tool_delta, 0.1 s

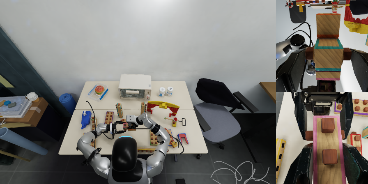R -66 877 395, -71 70 -4, -8 -2 100, 31. L -95 899 393, 99 10 8, -8 -2 100, 57. Camera 1030, 0 78 63, 100 -1 0

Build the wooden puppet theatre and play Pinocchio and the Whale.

R500500500500500500486 L502500499500501499487
